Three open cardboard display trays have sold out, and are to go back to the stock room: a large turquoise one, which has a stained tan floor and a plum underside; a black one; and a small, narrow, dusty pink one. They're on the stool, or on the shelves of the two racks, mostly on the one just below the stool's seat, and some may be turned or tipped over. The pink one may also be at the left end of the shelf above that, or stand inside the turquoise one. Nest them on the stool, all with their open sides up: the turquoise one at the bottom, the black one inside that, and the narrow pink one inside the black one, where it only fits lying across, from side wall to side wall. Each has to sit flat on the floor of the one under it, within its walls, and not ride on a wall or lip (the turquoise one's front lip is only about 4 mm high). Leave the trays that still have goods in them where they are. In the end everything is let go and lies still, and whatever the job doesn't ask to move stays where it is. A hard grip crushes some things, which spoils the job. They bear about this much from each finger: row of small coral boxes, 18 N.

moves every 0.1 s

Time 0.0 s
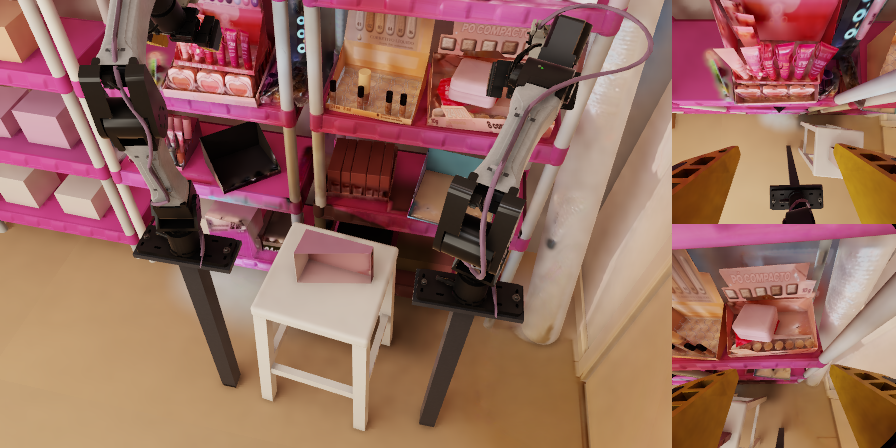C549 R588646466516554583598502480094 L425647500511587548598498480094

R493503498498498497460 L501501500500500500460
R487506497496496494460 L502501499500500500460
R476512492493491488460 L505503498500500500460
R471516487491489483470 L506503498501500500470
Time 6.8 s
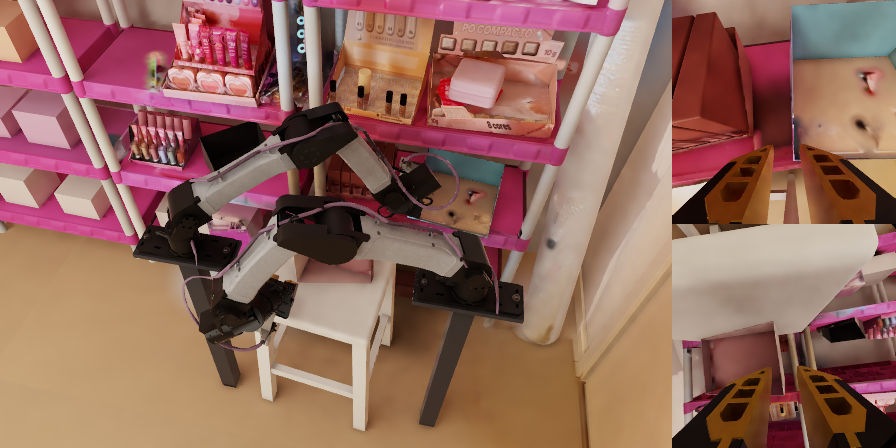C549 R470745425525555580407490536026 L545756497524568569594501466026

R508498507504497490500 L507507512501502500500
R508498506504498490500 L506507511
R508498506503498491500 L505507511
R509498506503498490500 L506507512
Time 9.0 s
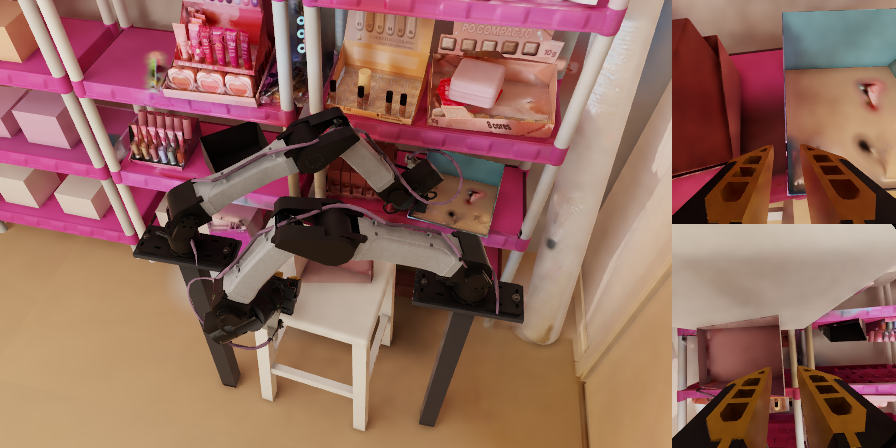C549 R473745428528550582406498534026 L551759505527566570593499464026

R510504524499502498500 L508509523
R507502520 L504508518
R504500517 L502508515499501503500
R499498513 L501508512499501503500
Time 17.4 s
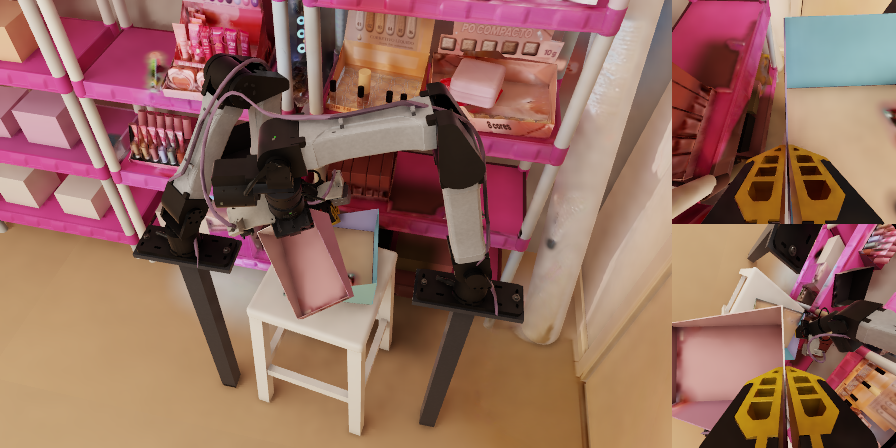C549 R478683413498591541471460587002 L500747470569572494491501400002

L501484487497508493499
L504484489497506493499
L505484490498504493499
L505484491498503493499
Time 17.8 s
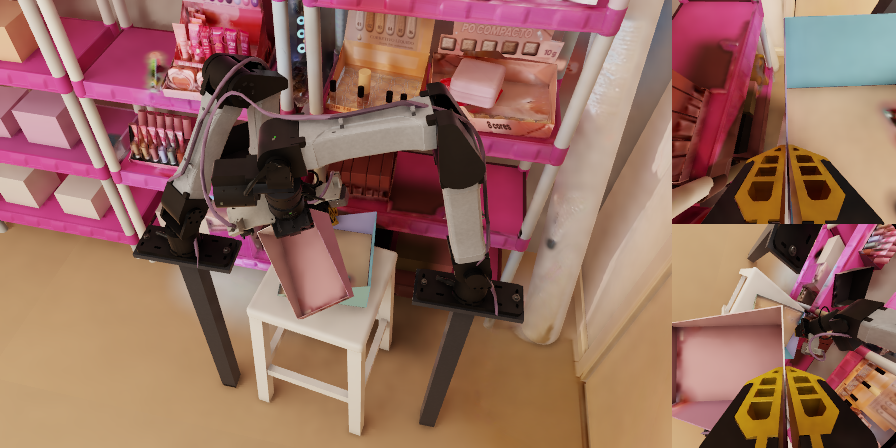C549 R478683413498591541471460587002 L499747469568572491487500401002

L506484492498503493499
L507483494498503492499
L508483494498503492499
L507485495498502493499
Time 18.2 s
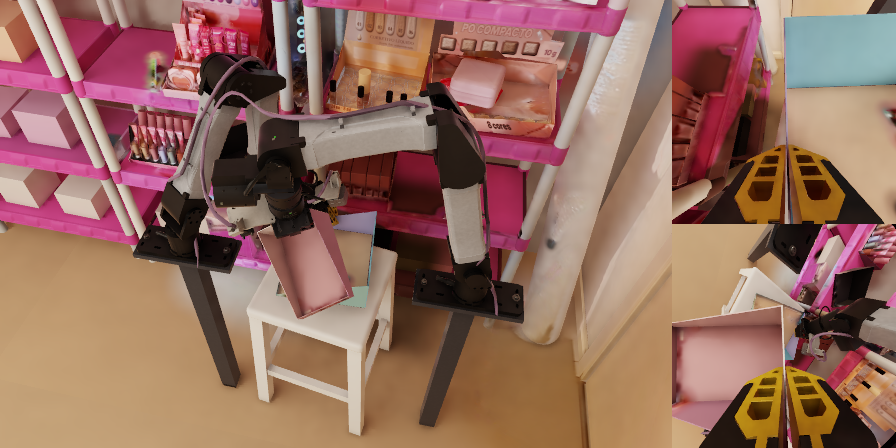C549 R478683413498591541471460587002 L499745467570570489485500401002

L506489497499501495499
L504494499499500497499
L502498499
hold
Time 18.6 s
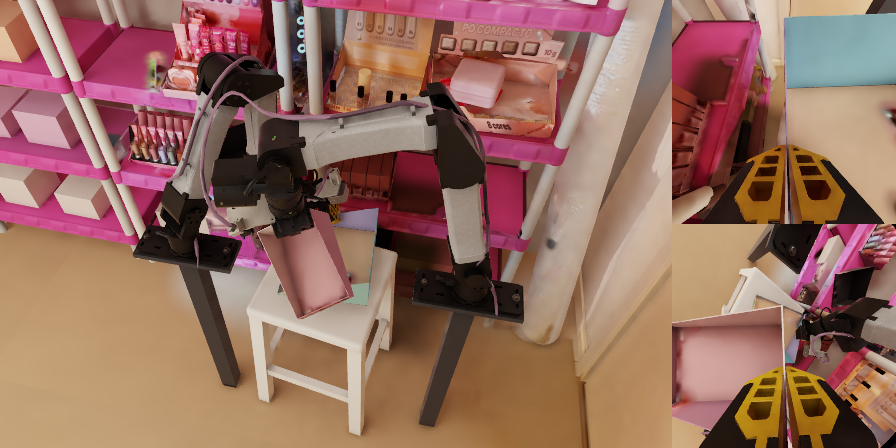C549 R478683413498591541471460587002 L501743467573567488484500401002

hold
hold
hold
hold
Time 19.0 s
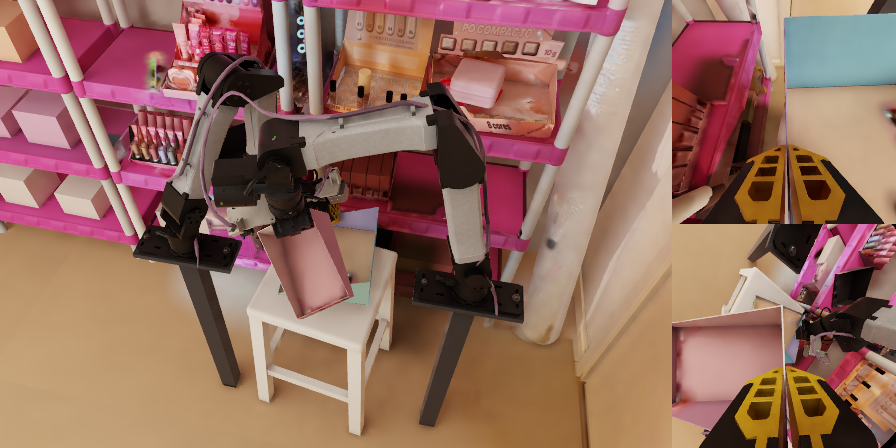C549 R478683413498591541471460587002 L501743467573567489485499401002

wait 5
L499504499501501500499
L498507496
L498517496
L498528497
L498532497
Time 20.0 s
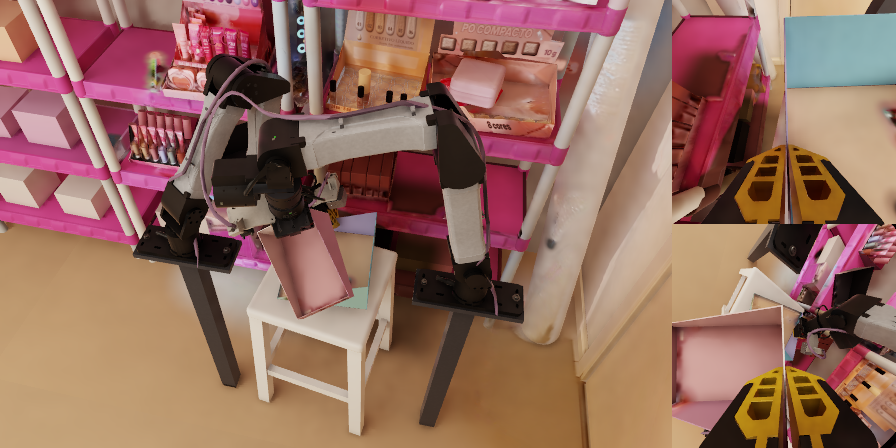C549 R478683413498591541471460587002 L499748466573568488485498401002

L501527500
L506517504503501497499
L508511506503501497499
L506507504503501497527
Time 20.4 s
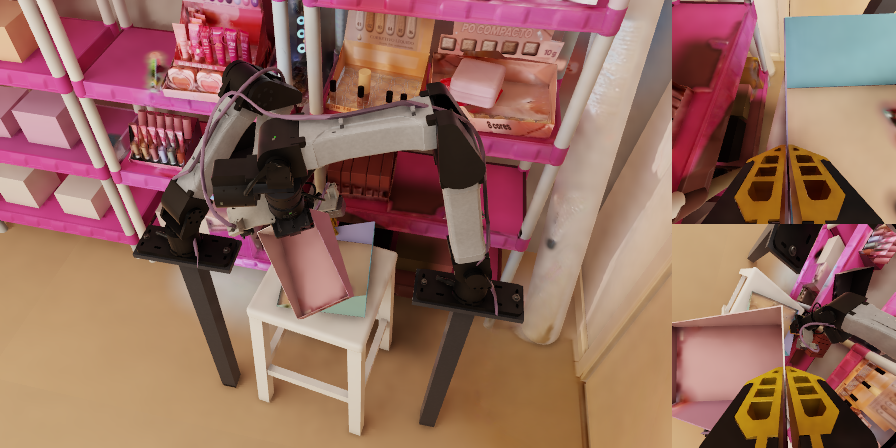C549 R478683413498591541471460587002 L499754466573568488485498401002

L504505502502501498527
L502504501501501499519
L500506499
L499506499
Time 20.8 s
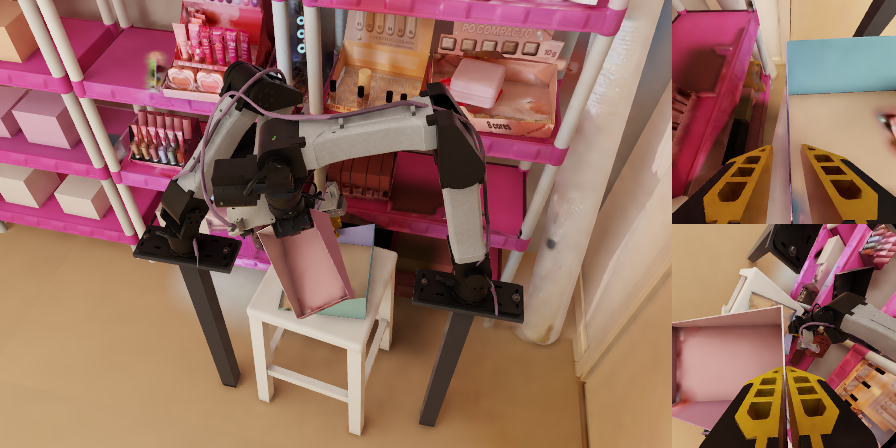C549 R478683413497591541471460587002 L500753466574566489485501401028

L499507499
L495497499
L491486500
L484473502500498501500
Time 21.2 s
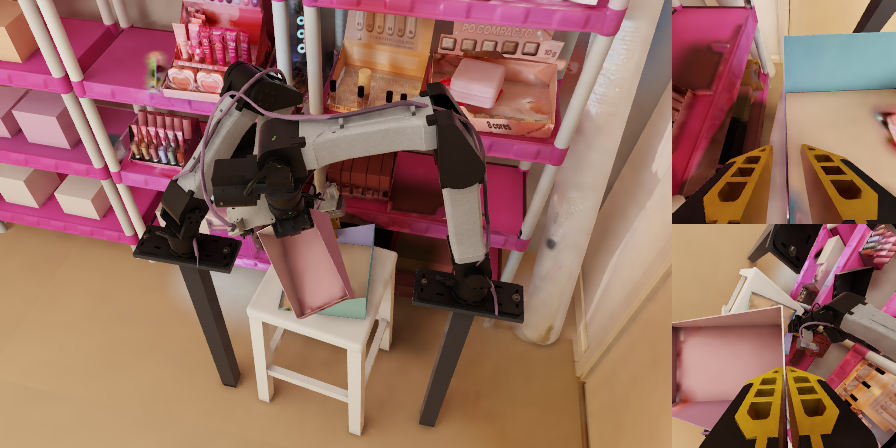C549 R478683413497591541471460587002 L500754466574567488485499401028

L480462506500496501500
L478469512500488501500
L477483513499482502500
L473497514497477504500
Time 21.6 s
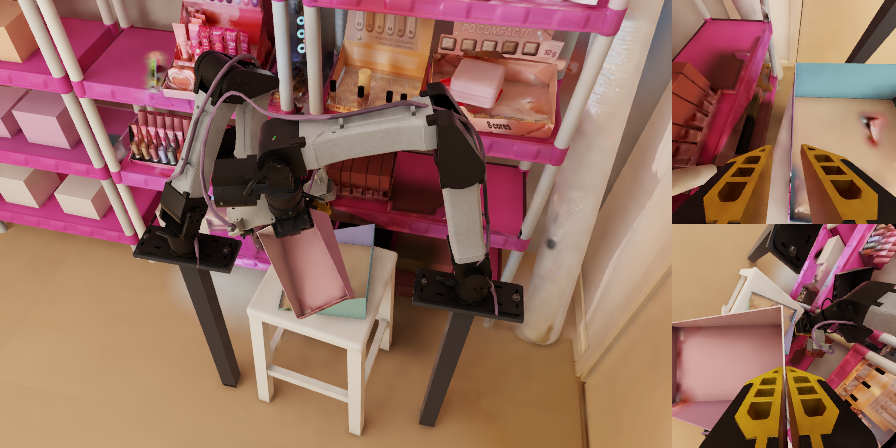C549 R478683413497591541471460587002 L493744468575566496496499400028

L472499521498473503500
L474495531501471501500
L475493536503470500500
L473493537504469500500
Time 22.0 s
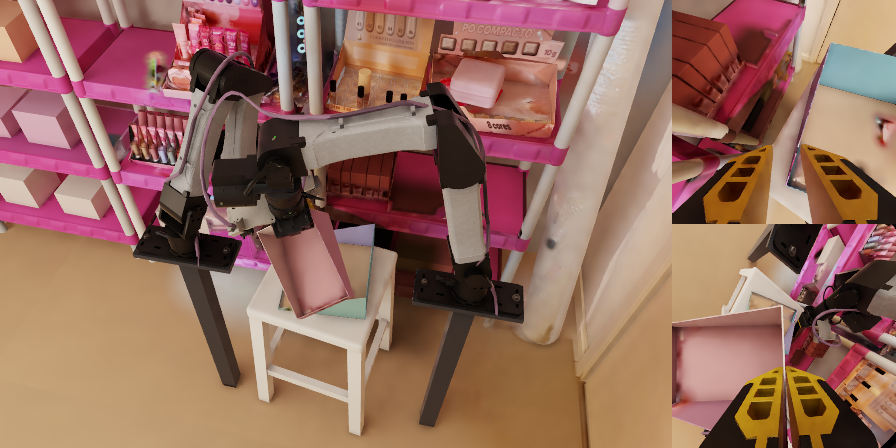C549 R478683413497591541471460587002 L484744473572569513522495402028

L470495537504469500500
L466497536504469500500
L464500535503469501500
L462501533503469501500
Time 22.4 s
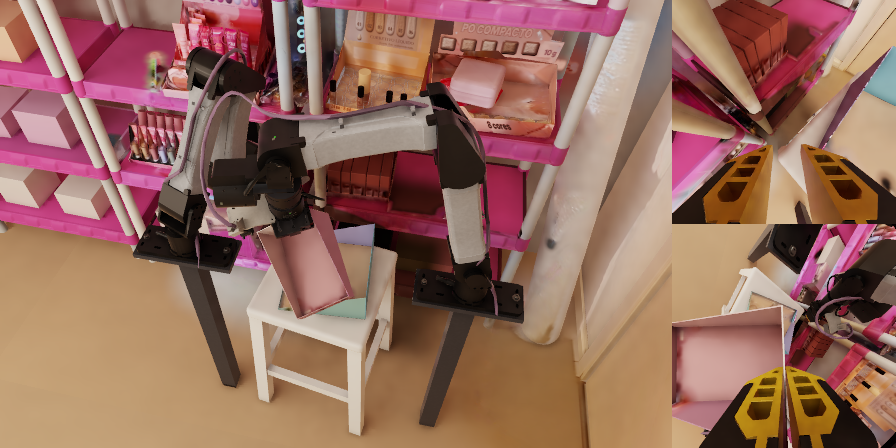C549 R478683413497591541471460587002 L474745482565569533548496413028

L462500532503470501500
L462499532503469501500
L462498531503469501500
L462499530503469501500
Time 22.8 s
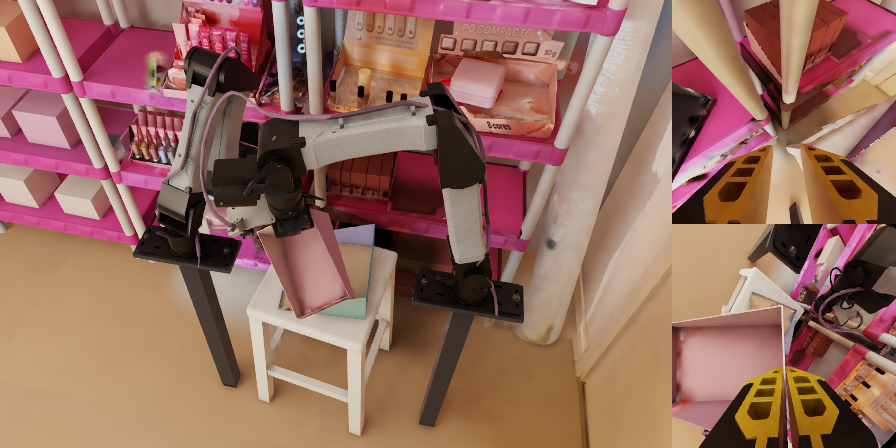C549 R478683413497591541471460587002 L464745490553569550571497429028

L460501529503469501500
L459502529503469501500
L459502529503469501500
L459502529503469502500
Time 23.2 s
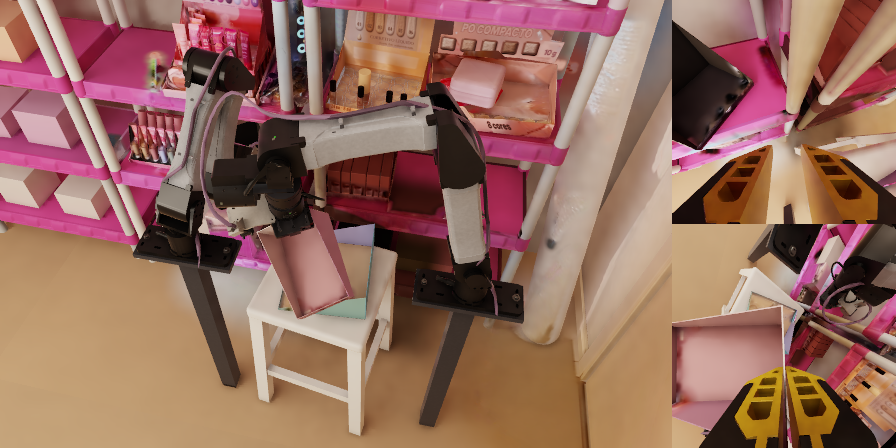C549 R478683413497591541471460587002 L454747497537569562587497451028

L460503531504468502500
L458505530503468502500
L457507528502468502500
L455508527502467502500
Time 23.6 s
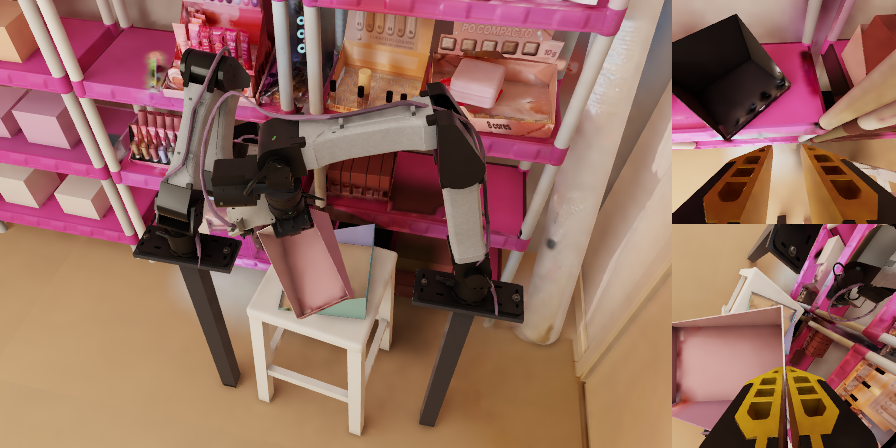C549 R478683413497591541471460587002 L445749506518567572597498477028

L456510525501468503500
L455513521500468503500
L454513519499467503500
L453513518499467503500
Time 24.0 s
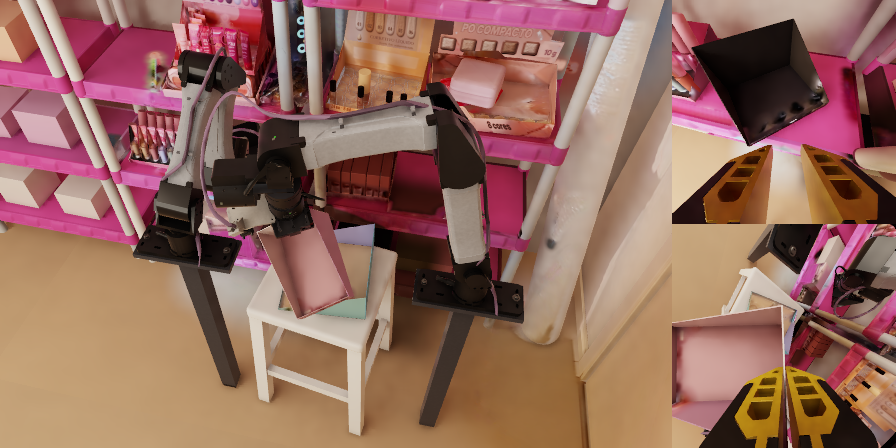C549 R478683413497591541471460587002 L435751515498565576600497505028

L455513516499468503500
L463511509498475503500
L466510504497478504500
L469509502497480504500
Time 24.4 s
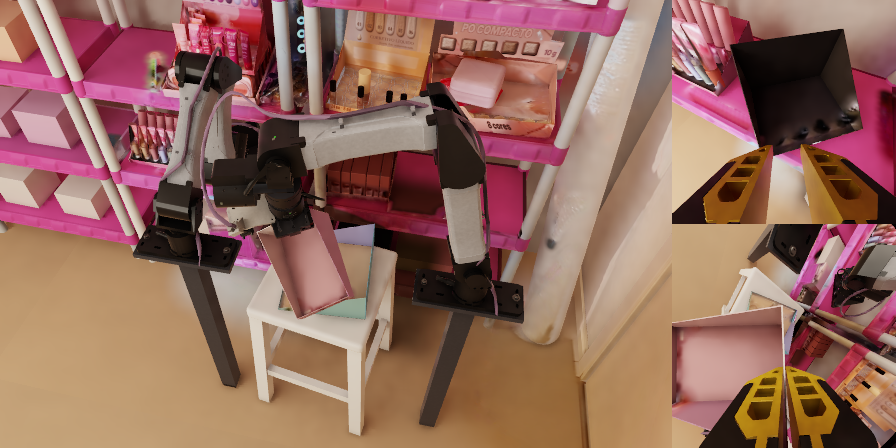C549 R478683413497591541471460587002 L428753521483564575596496526028

L470508503497481504500
L473507502497483504500
L475507498497485504500
L478506497497487504500
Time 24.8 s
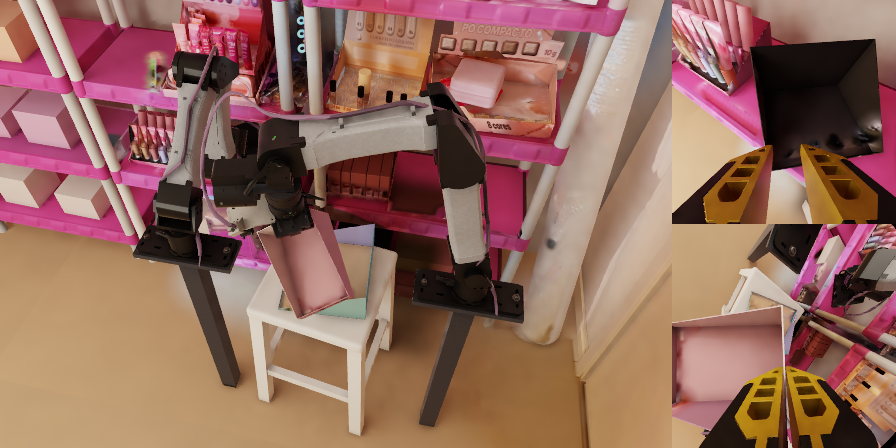C549 R478683413497591541471460587002 L423754525474564572593495537028

L479506497497488504500
L479505498498489504500
L479504498498489504500
L481504497498489505500
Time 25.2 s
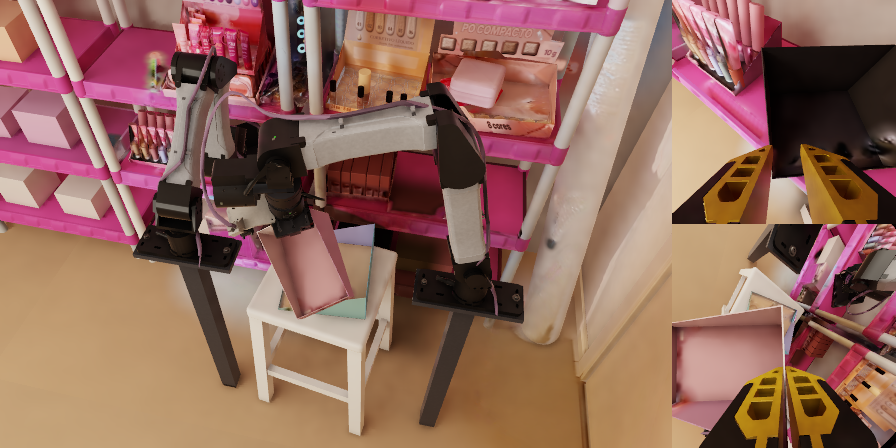C549 R478683413497591541471460587002 L421755526470564570590495543028

L484503495498491505500
L486503494498493505500
L487503493497494504500
L488503493497495504500
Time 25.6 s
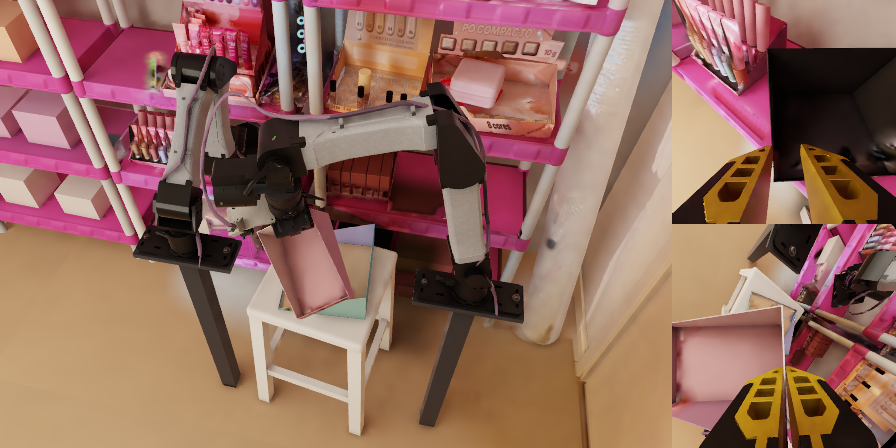C549 R478683413497591541471460587002 L420756526468565569589496546028

L488502494498495504500
L490501495498496504500
L493500497499497503500
L496500498
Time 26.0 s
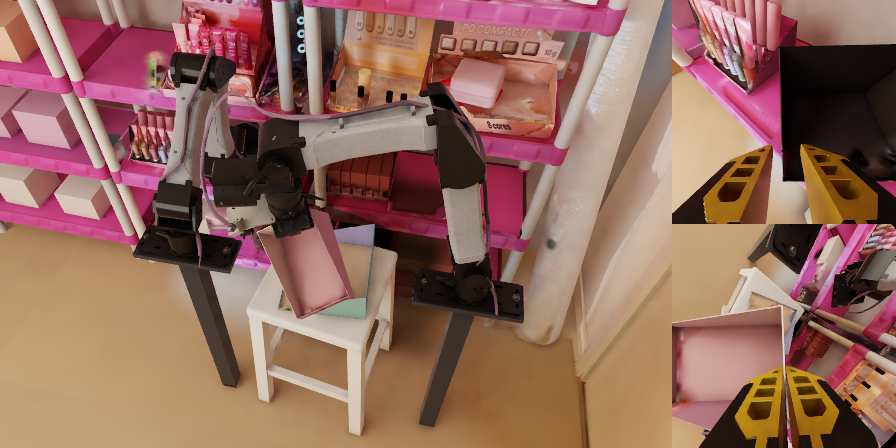C549 R478683413497591541471460587002 L417756525463565567587500549028

hold
hold
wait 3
L497502505
L492503510
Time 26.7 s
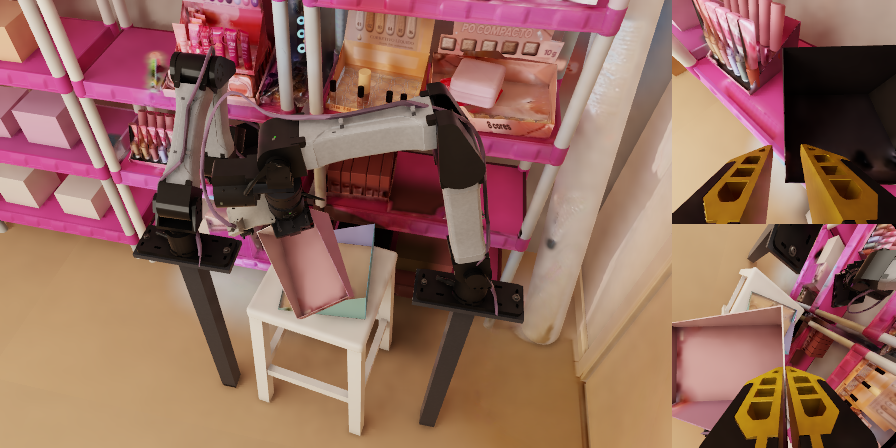C549 R478683413497591541471460587002 L416756525461564566586500550028

L487505519499500500500
L487507522
L493506518498503500500
L496508513497504500500
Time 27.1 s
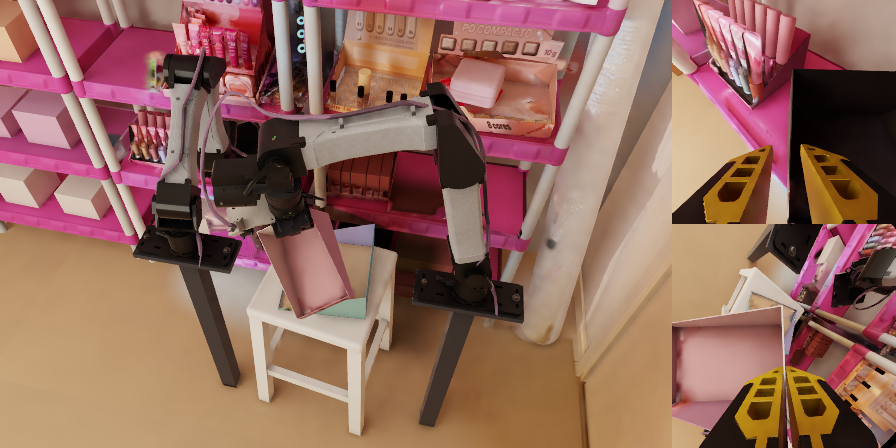C549 R478683413497591541471460587002 L410757532459563566584499553028

L498509510496505500500
L497509512497505500500
L498507512498504500500
L500505508498504500500
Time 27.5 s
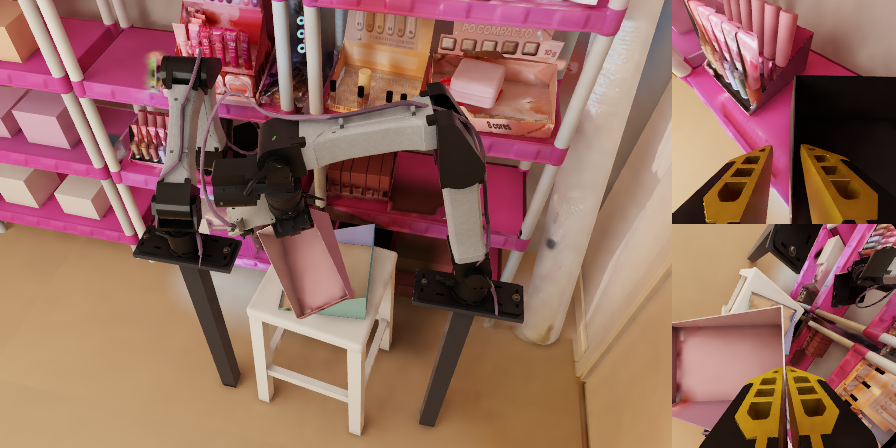C549 R478683413497591541471460587002 L408758536459564566585499553028

L502505506498504500500
L501504506498504500500
L500505508498504500500
L499504509499504500500
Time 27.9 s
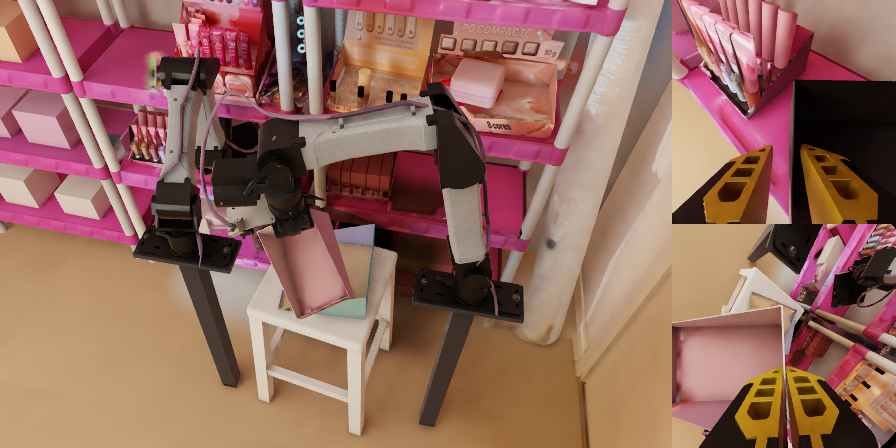C549 R478683413497591541471460587002 L407759538460564565585500553028

L500504508499504500500
L502504504498504500500
L504503503498504500500
L504502502499504500472
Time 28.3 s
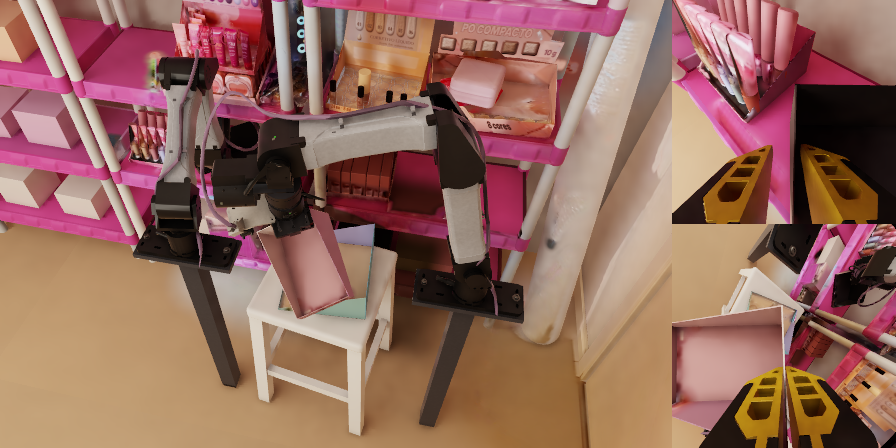C549 R478683413497591541471460587002 L406760539460564565585500553028

L504502502499504500472
L504502502499503500489
L504502502499503500500
L504502502
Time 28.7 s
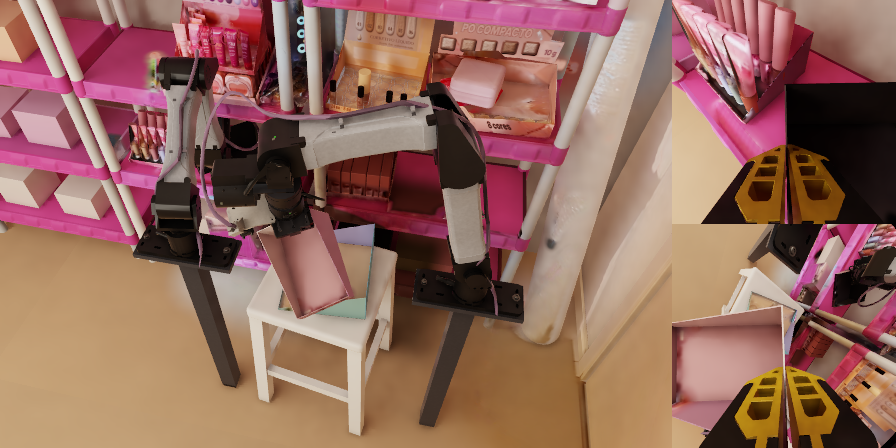C549 R478683413497591541471460587002 L407760539461565565586500552002

L503501501
L503502500
L502502499
L502501499
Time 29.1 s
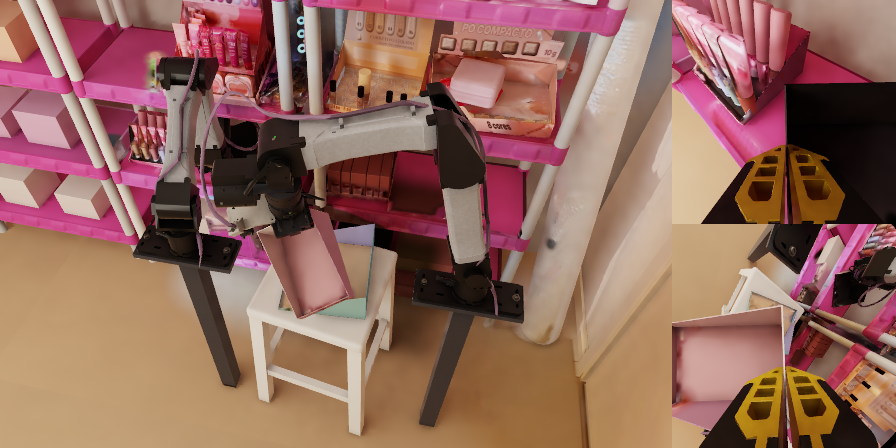C549 R478683413497591541471460587002 L407760540461565566586500550002

L501502498
L501501498
L501501498
L500501498
L500501498
L500501498
L500501498
L500501498
L500501498
L500501498
L500497497
L500493496500501500499
L499492484500506499499
L499491473500511498499
L499486466501516498499
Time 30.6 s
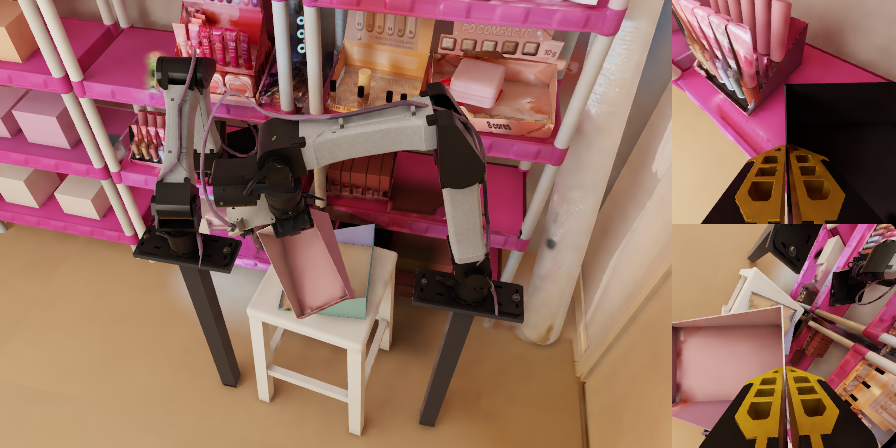C549 R478683413497591541471460587002 L407760532467566567590500544002

L499481466503519499499
L502479474504518499499
L505474479505520499499
L506468481507522500499
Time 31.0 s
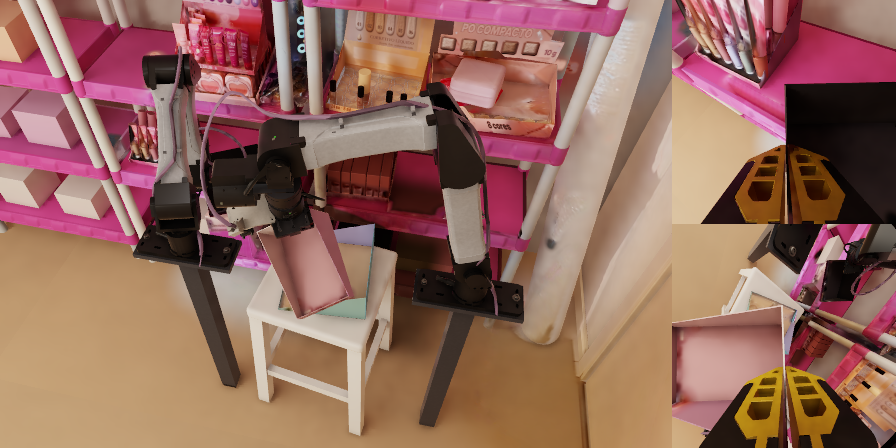C549 R478683413497591541471460587002 L406759516480571567596500529002

L505466488509520500499
L505460492511521500499
L507455496513524500499
L505456506515519500499
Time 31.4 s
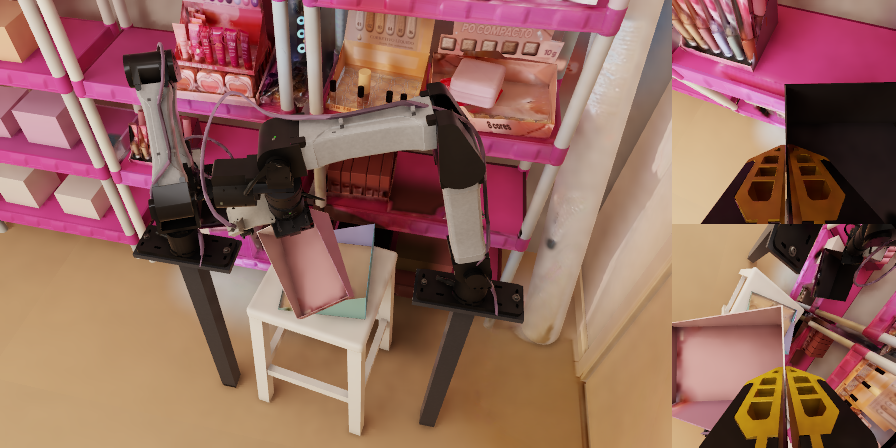C549 R478683413497591541471460587002 L407754505495574567599498510002

L508459502514521499499
L513464495511524498499
L518462491511528496499
L523463487510529495499
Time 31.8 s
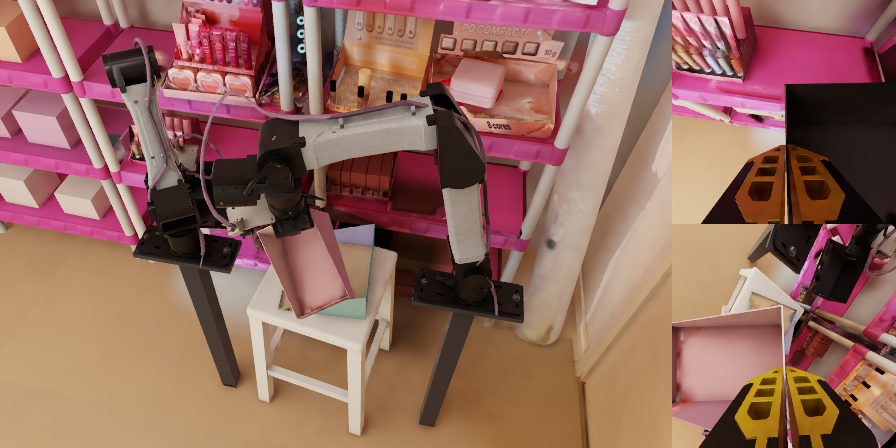C549 R478683413497591541471460587002 L409746500511570570599495490002

L533468488509531494499
L541472487507531494499
L546474489507531494499
L548476489506530494499
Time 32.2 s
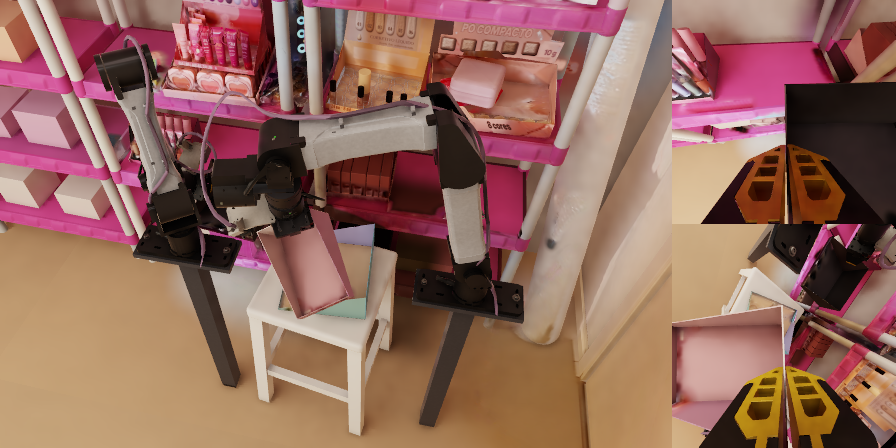C549 R478683413497591541471460587002 L419739495533567567592492462002

L537482493505522495499
L538485493503521495499
L540486492503521496499
L533486496504518497499
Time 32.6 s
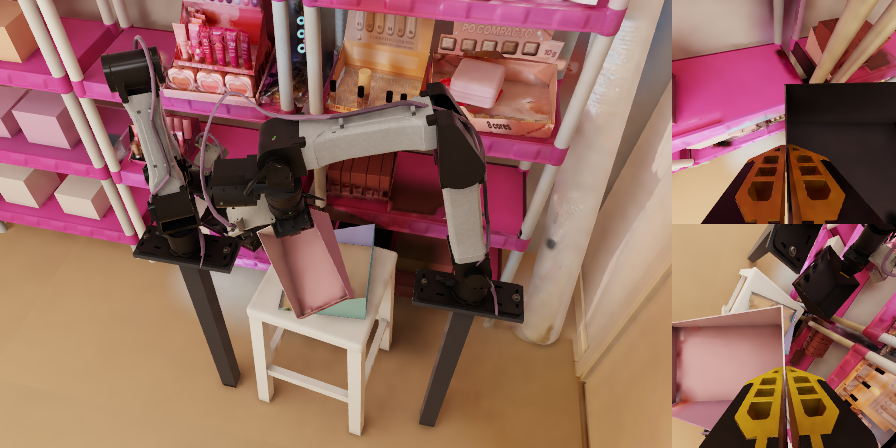C549 R478683413497591541471460587002 L431737491549566557581490442002

L534485495505518497499
L536486493504519497499
L532487496504516498499
L534486493504518497499
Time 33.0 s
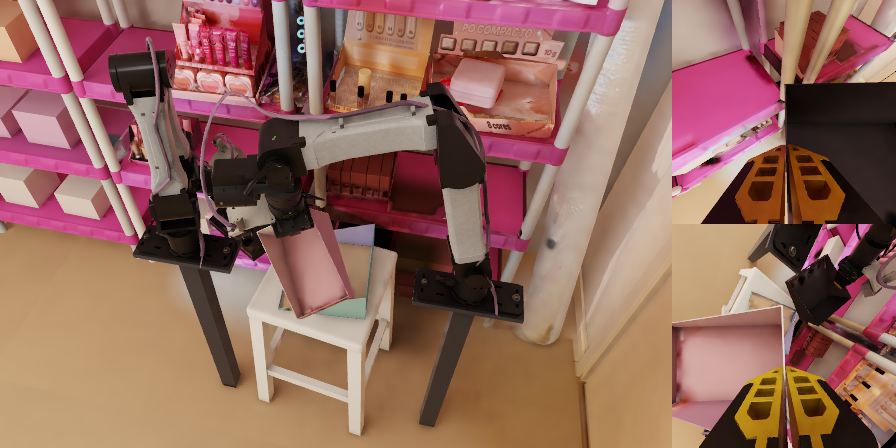C549 R478683413497591541471460587002 L441736487559565547568490427002

L536487492504519497499
L531487494505516497499
L533486494505517497499
L535486493505518497499
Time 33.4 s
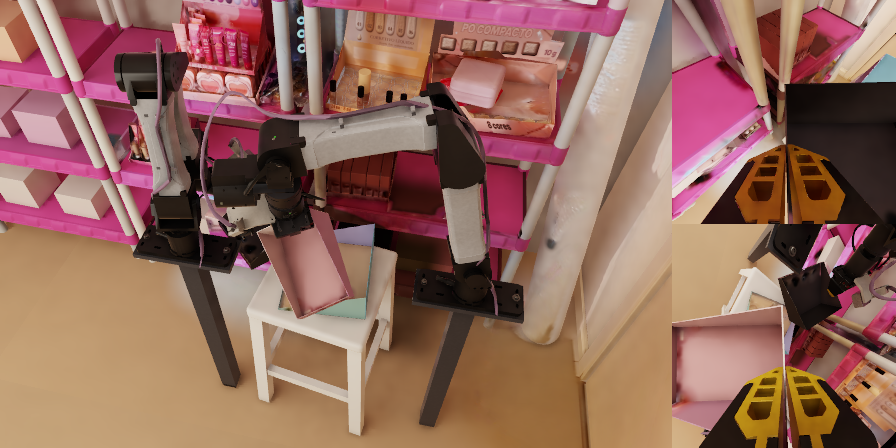C549 R478683413497591541471460587002 L451735482567566535553490416002

L531486495505515497499
L533486494505516497499
L535486494506517498499
L532485497506515497499
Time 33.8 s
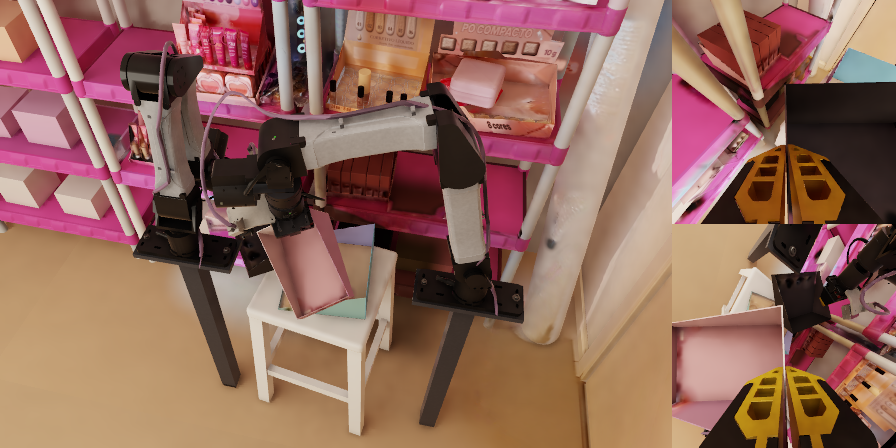C549 R478683413497591541471460587002 L461734476572566521535491407002

L533486496506515498499
L534487494506516498499
L532487496506514498499
L533487495506514498499
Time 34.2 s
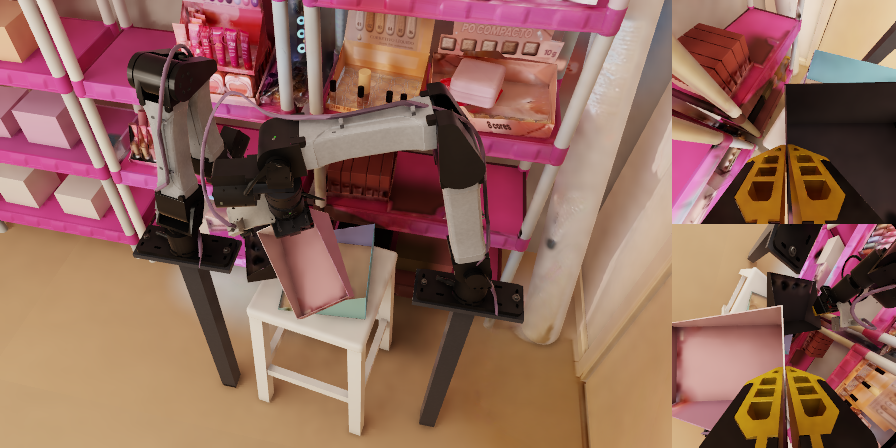C549 R478683413497591541471460587002 L470734470575566508516493402002

L534487495506514499499
L533487496506513499499
L530488497505511498499
L526489499504509498499
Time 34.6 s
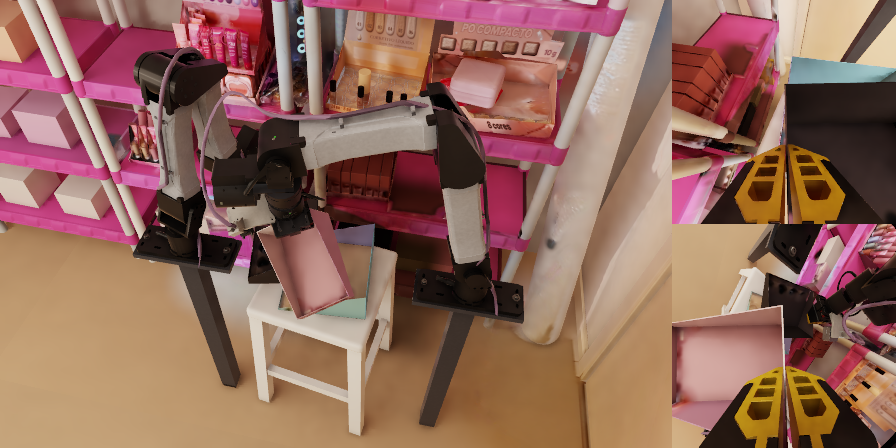C549 R478683413497591541471460587002 L478733466575567498500496400002

L524489499504508498499
L521490500503506498499
L517491501503504498499
L515492502502503498499
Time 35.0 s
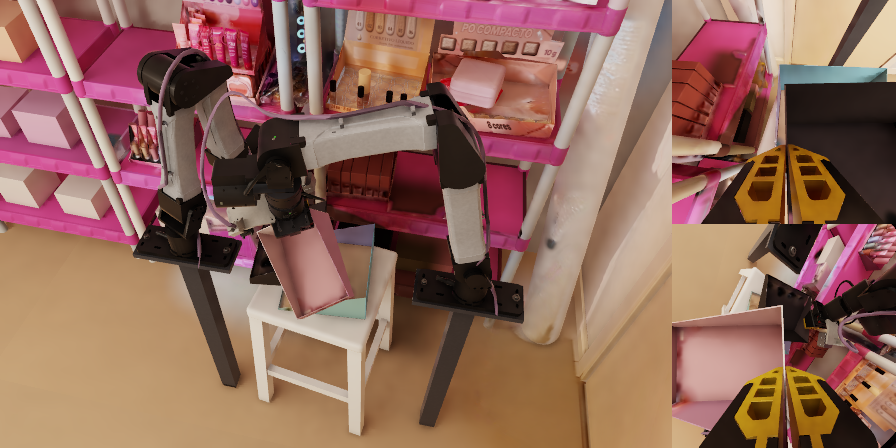C549 R478683413497591541471460587002 L483732463574567492492497400002

L515492503502503497499
L516491503502503497499
L516491503502503497499
L516490502503503497499
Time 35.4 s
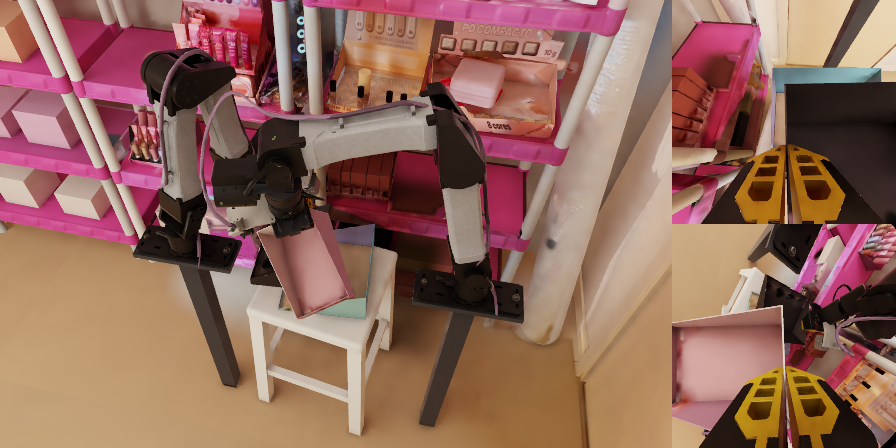C549 R478683413497591541471460587002 L485732461573567489488498401002

L513491505502502497499
L511491506502501497499
L509491508502500497499
L509491508502499497499
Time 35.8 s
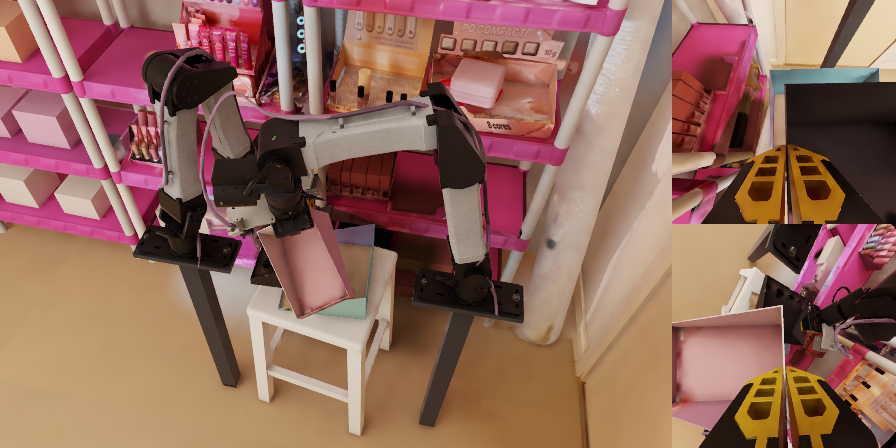C549 R478683413497591541471460587002 L486732461573568488486498401002

L509491507502499497499
L509491508502499497499
L508491507502499497499
L506493506501499497499
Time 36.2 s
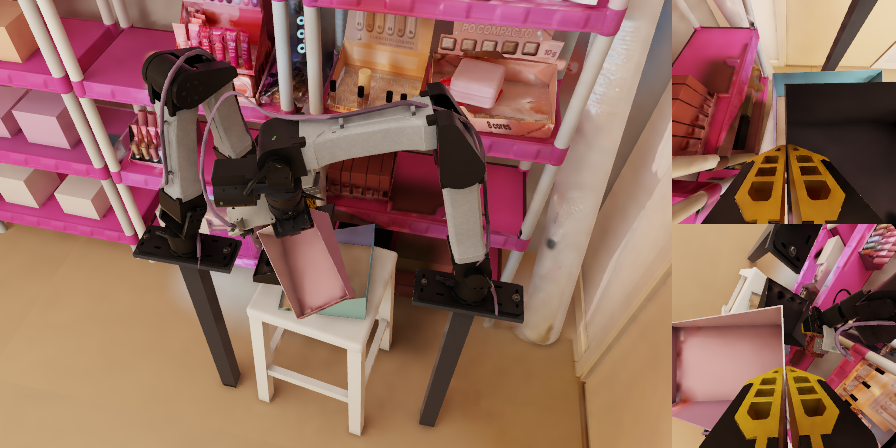C549 R478683413497591541471460587002 L487731462573567489486499401002

L504494503
L503495502
L503495502
L503496502
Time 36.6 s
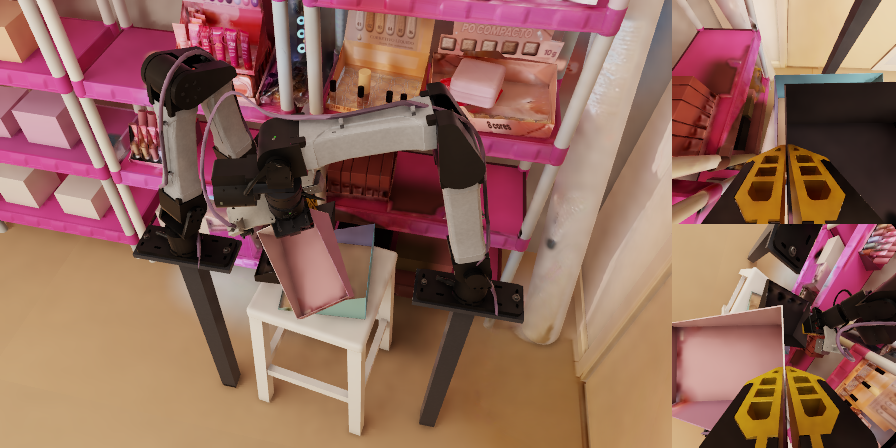C549 R478683413497591541471460587002 L488731463574566489487499401002

L502497501
hold
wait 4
L504501499
L508503499499501498499
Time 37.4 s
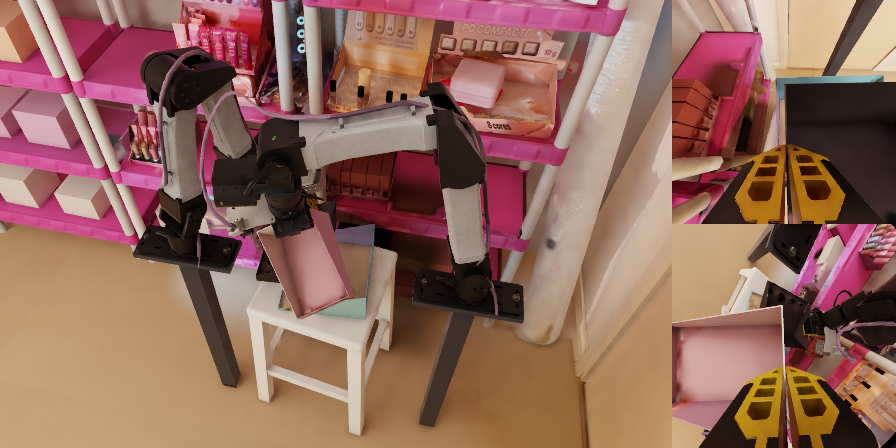C549 R478683413497591541471460587002 L489730463575565490486500401002

L516511497
L520520496
L522526494
L522526498
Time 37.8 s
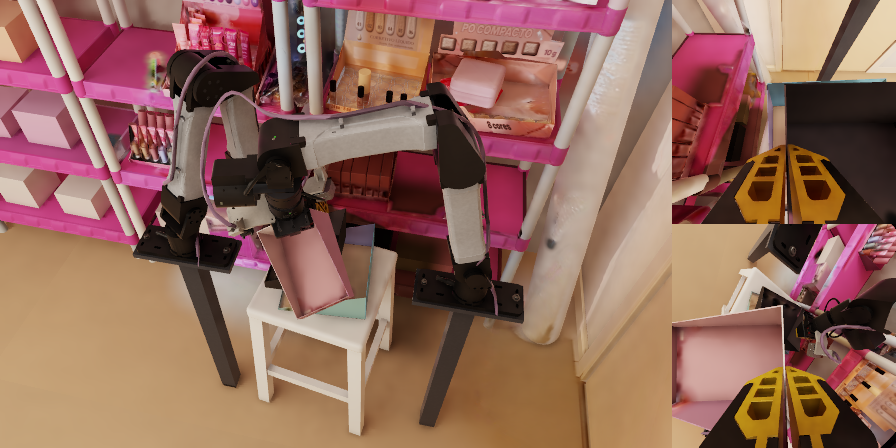C549 R478683413497591541471460587002 L495735460575564485482497402002

L522525502502496499499
L521526503503496499499
L516526504503496500499
L512526504502496500499
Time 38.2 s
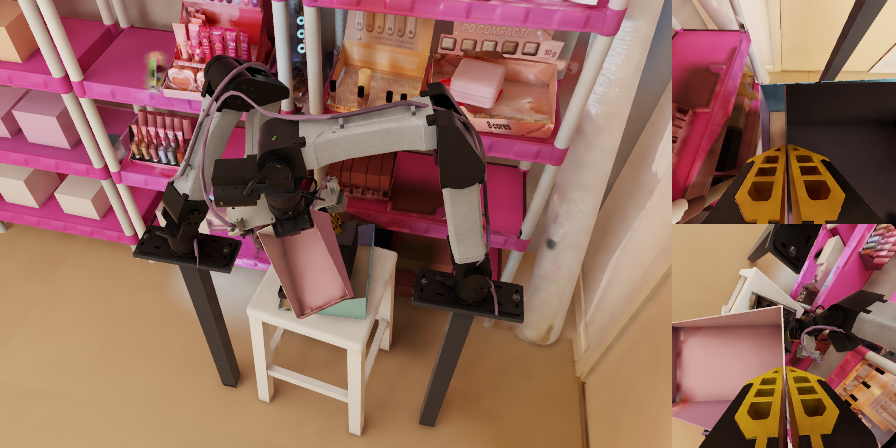C549 R478683413497591541471460587002 L502743458576564485482498402002

L507521505502495500499
L502519505502496501499
L499513504502497501499
L497509504502497502499
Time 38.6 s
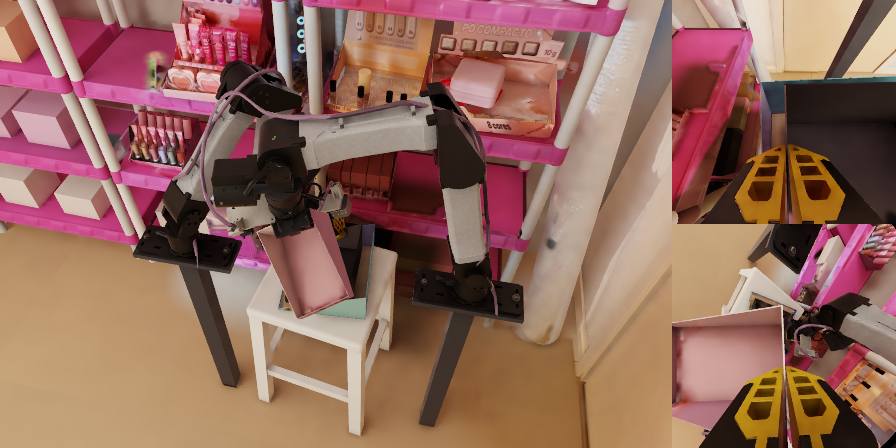C549 R478683413497591541471460587002 L504746459577563486484499401002

L496508503501497502514
L494509502501497503514
L494509501501498503511
L493510500501498504500
